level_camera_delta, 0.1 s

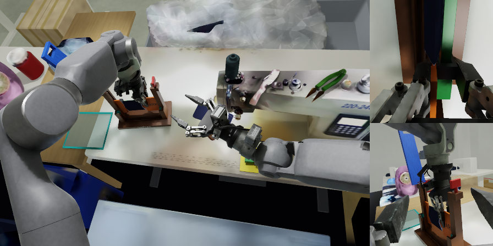R -117 621 372, -83 -11 55, 55 0 84, 77. L -278 785 500, 0 100 0, 0 0 100, 25. Camera 870, -15 88 45, 99 16 0

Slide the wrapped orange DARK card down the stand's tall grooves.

R500500500 L501507500500500500475
